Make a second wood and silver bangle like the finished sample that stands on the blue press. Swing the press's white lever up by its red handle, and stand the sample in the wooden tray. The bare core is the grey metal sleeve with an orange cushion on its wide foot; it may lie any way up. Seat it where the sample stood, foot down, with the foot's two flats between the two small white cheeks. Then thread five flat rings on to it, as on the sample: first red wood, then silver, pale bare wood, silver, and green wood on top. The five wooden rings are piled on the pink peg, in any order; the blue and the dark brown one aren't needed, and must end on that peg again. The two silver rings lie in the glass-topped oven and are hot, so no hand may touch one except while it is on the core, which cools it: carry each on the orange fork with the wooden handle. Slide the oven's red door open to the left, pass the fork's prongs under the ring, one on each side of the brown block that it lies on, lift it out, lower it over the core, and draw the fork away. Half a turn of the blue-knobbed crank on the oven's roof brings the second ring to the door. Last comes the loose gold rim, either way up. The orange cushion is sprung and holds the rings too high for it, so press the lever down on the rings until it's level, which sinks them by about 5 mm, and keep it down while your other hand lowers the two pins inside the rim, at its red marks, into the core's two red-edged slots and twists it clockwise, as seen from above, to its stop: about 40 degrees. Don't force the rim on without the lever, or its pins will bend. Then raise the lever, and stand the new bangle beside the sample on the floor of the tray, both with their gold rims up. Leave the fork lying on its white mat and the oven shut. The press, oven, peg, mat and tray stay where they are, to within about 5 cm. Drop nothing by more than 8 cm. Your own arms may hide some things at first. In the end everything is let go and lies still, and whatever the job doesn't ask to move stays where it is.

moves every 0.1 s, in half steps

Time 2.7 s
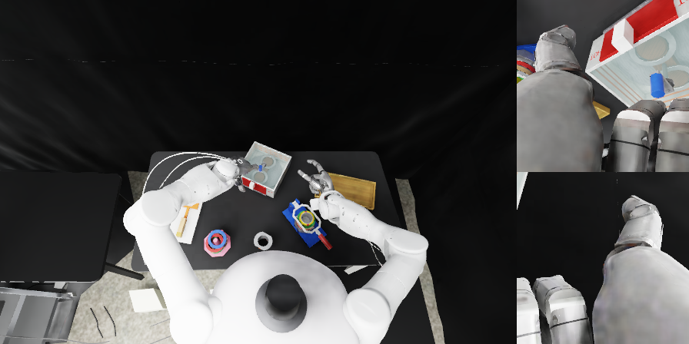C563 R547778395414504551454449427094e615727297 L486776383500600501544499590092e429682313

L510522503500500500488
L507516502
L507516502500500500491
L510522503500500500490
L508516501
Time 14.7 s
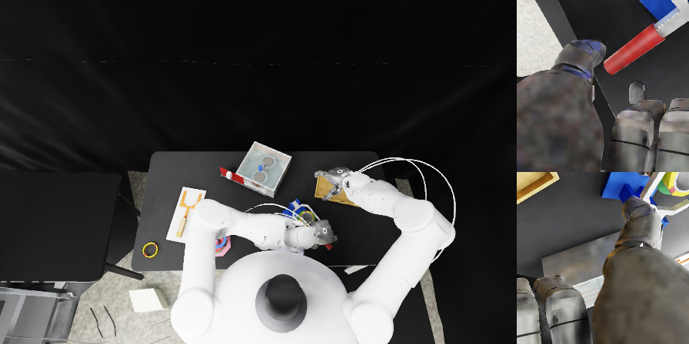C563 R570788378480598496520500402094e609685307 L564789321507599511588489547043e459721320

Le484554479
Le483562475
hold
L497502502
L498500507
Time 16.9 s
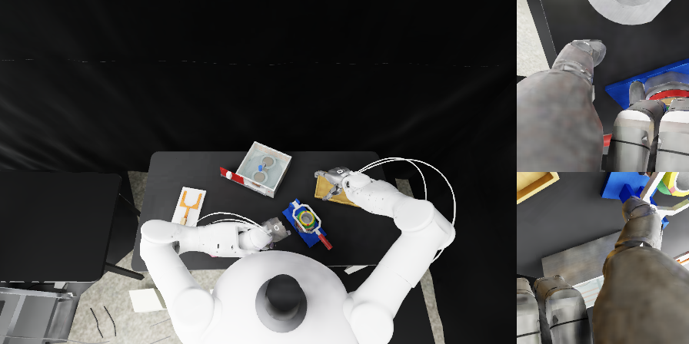C563 R570788378480598496520500402094e609685307 L516798324501600504571497570043e419725303

L387500482493474501500e414470435
L408496480496478501500e433472440
L435494485496482501500e453478453
L463496491497490500500e473488472
L486498495e491496489
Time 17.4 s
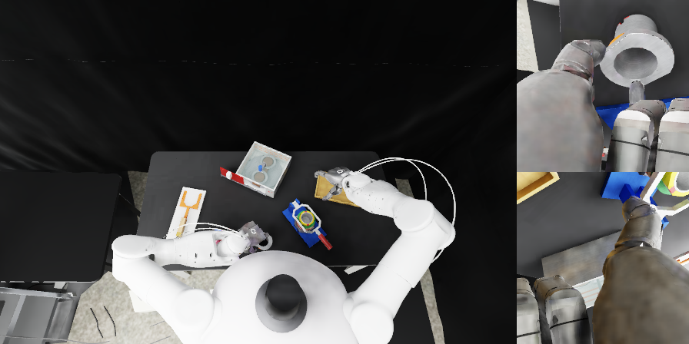C563 R570788378480598496520500402094e609685307 L498797320500600500560500580043e404719291

hold
hold
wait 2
R499500498500496500500e500500500
R494500492503488498500e500498500
R489502483508478497500e500496500
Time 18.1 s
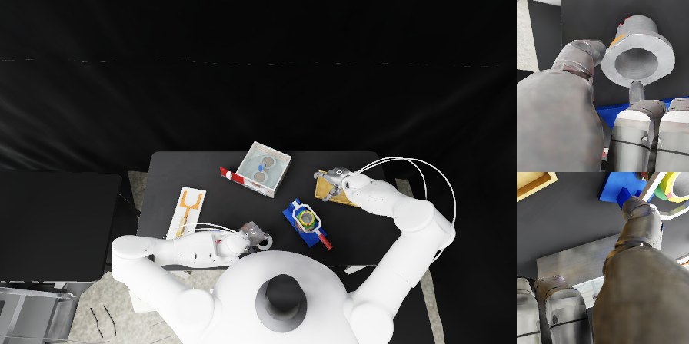C563 R569788377482598497526502404094e609684307 L498797320500600500560500580043e404719291

R486500475511468494500e499494498
R482500464512458493500e499490498
R479502453512450493500e499490498
R480504442512444493500e500490497
R483504429511438494500e499488496
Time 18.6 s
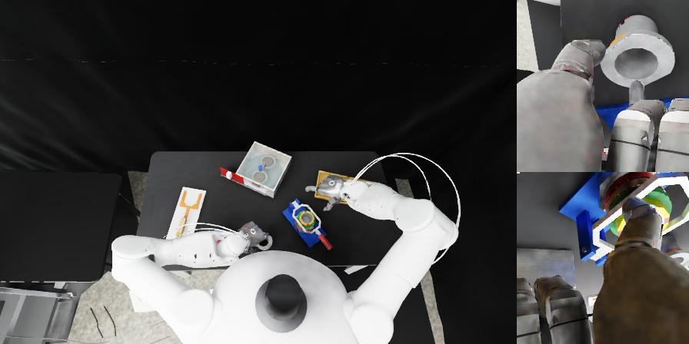C563 R564789364488599502567509426094e609682306 L498797320500600500560500580043e404719291

R487506419508434494500e499488496
R492508412505432494500e499488496
R500508406502432493500e498488497
R509506404501434494500e499486496
R518504410499438496500e499488496
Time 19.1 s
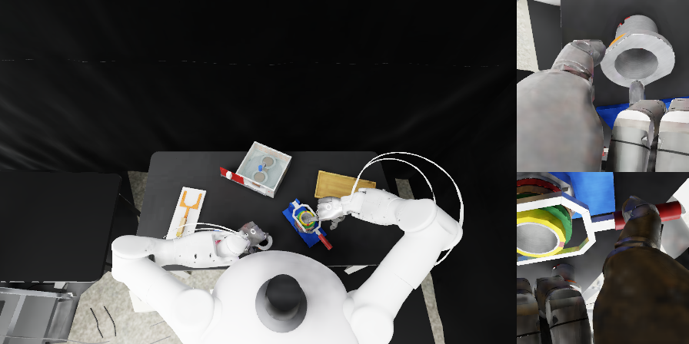C563 R564791338494600499598506482094e608678305 L498797320500600500560500580043e404719291

R524504418498442497500e499490496
R526502429496450498500e499492498
R526500442496458498500e499492498
R521500458498470497500e500494497
R513500475498484497500e500496497
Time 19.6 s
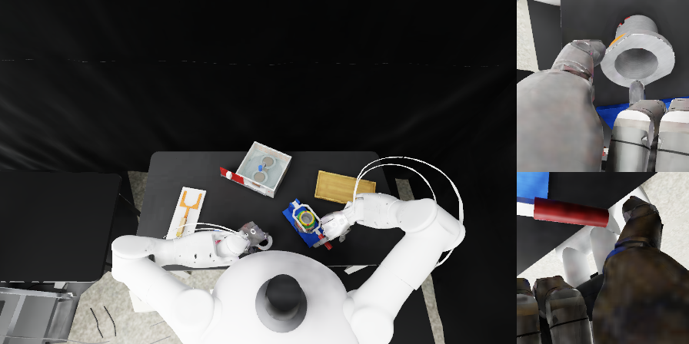C563 R570791322497600495598504520094e608676304 L498797320500600500560500580043e404719291

R505500491499494498500e500498500
hold
hold
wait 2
R501510494500498500486
R499518488500498500486
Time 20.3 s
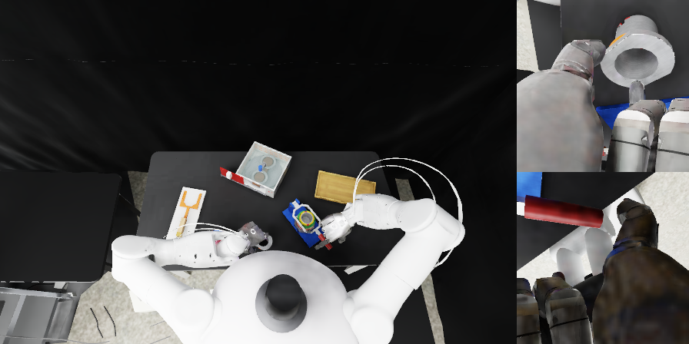C563 R570792321498600494597504523083e608677305 L498797320500600500560500580043e404719291

R499522488500500500481
R499524488500502500486
R500526490500502500487e491514512
R501526494500500500492e490516513
R500518497
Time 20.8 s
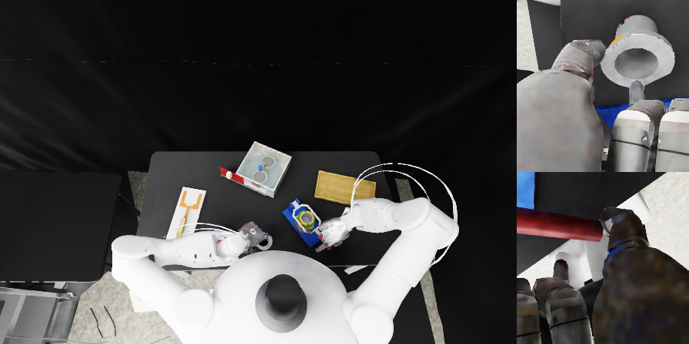C563 R570799319497600495597504522057e608682307 L498797320500600500560500580043e404719291

R500520497500500500495
R500526500500500500495
R500524500
R499524498500500500495
R499526498500500500494
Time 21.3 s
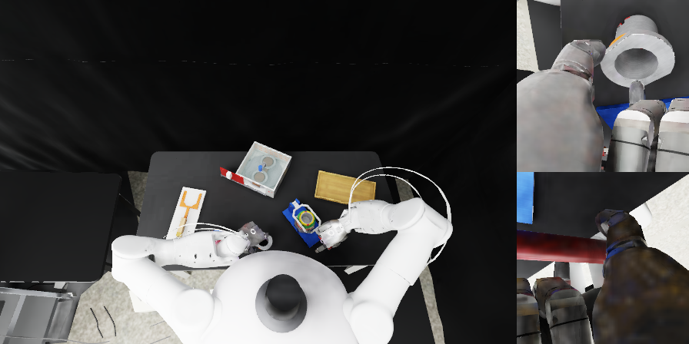C563 R570805319497600495597504522048e607686309 L498797320500600500560500580043e404719291

R502524499
R502512499500500500478
R499502498500500500478
R500500500500500500494
hold
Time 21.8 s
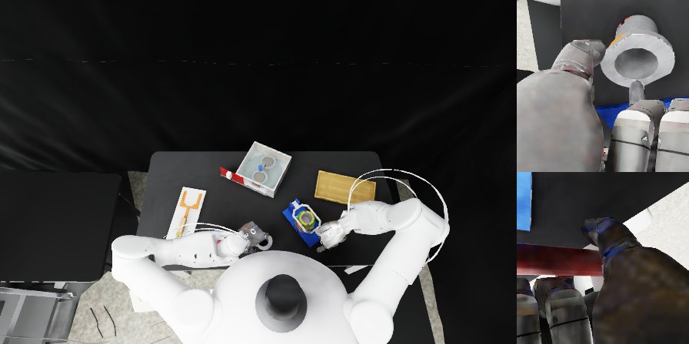C563 R570807318497600495597504523022e607689309 L498797320500600500560500580043e404719291

hold
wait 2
R500500500500500500478
R500500500500500500478
hold
hold
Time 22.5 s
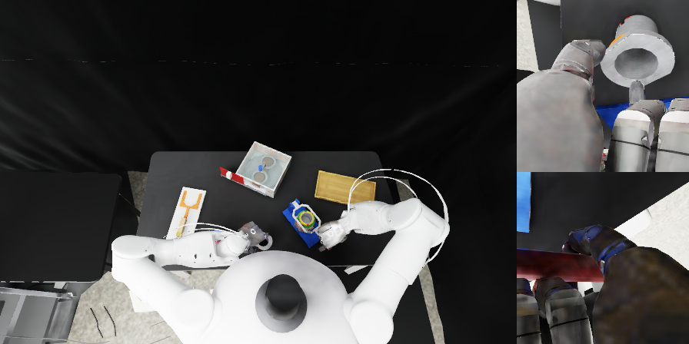C563 R570807318498600495597503523000e607688309 L498797320500600500560500580043e404719291

hold
R498488501
R498476501503500500500
R500472500
R501472502504500502500
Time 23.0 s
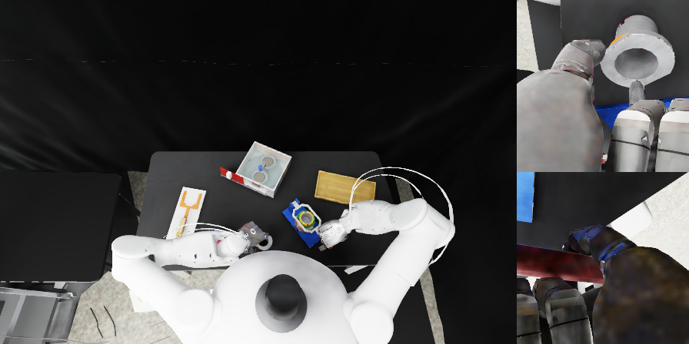C563 R570802319497600496597504523000e608685307 L498797320500600500560500580043e404719291

R501474502e516480482
R500474500503500500500
R502480499
R501480502504500499500
R500476503
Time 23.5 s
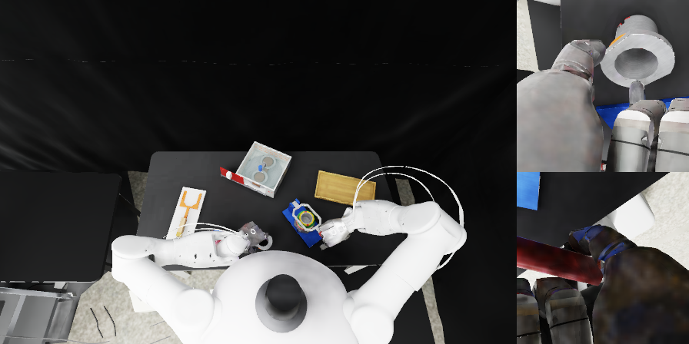C563 R570796319496600500597504522000e611679303 L498797320500600500560500580043e404719291

R498474504504500502500
R498474504
R498472504504500499500
R500472503506500501500
R500482503
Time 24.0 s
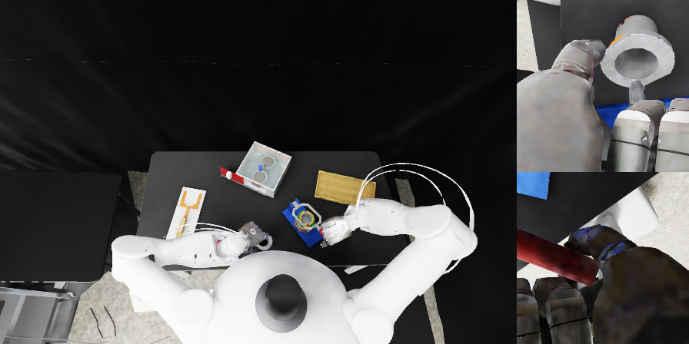C563 R569789320495600503597504522000e613674299 L498797320500600500560500580043e404719291

R498482504503500500500
R496476505504500499500
R495474506504500499500
R495474506506500501500
R496474508
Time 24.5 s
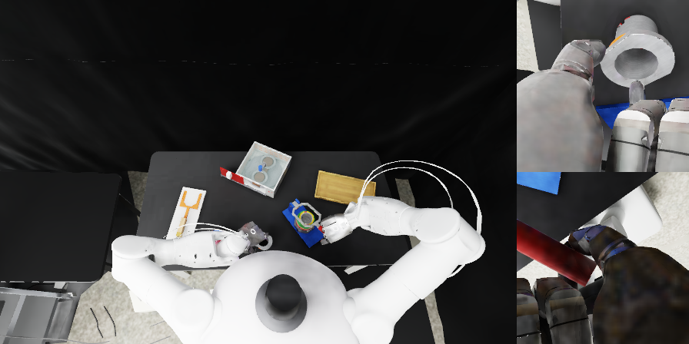C563 R568782322495600508598503522000e613669296 L498797320500600500560500580043e404719291

R496474508504500502500e491476492
R498482504
R496482505504498499500
R495478509
R493476511506500501500
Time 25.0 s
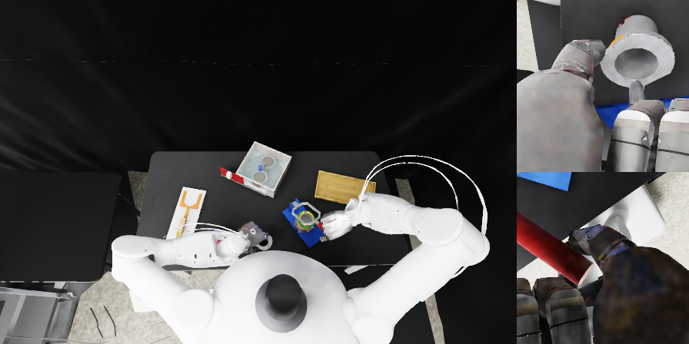C563 R566777324494599511597503522000e611665294 L498797320500600500560500580043e404719291

R493476511506500501500
R493478511506500501500
R493478511
R496484508503500500500
R495484509506500501500
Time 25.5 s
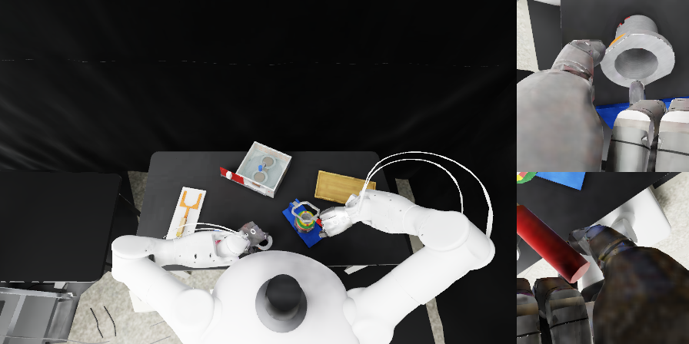C563 R564771327493599516598504522000e611661291 L498797320500600500560500580044e404719291

R493480513506500501500
R491478515506500501500
R491478515506500501500
R491480515506500501500
R493480513506500501500
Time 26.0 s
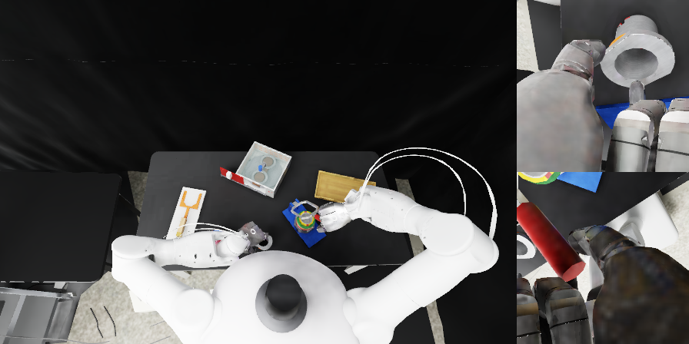C563 R562765330492597521598504522000e610658289 L498797320500600500560500580044e404719291

R495486509
R493486511504500499500
R489484516507500499500
R488482517507500502500
R489482516507500502500
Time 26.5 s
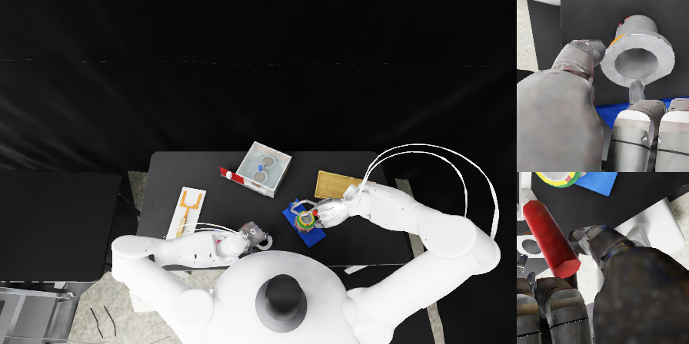C563 R559761334491596526598504522000e610657288 L498797320500600500560500580044e404719291

R489482516506500501500
R488482517506500501500
R491488512
R491490512506500501500
R488488517506500501500e508506497
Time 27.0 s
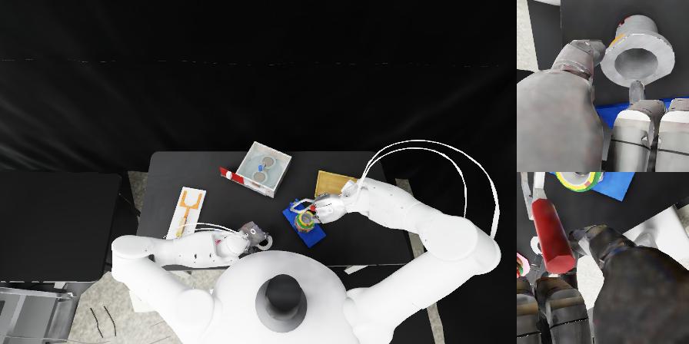C563 R556757338490594531598503522000e609655287 L498797320500600500560500580044e404719291

R488486520506500501500e507506499
R489486519506500501500
R488486520507500502500
R488488520508502501500
R493492513
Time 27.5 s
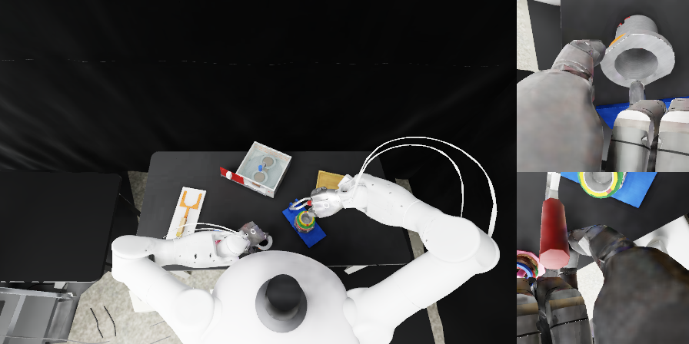C563 R552753343488592537598504521000e609656287 L498797320500600500560500580044e404719291

R491492515504500499500
R488492520506500501500e506510505
R488492520507500502500e508512504
R488492520507500502500
R487492523507500499500
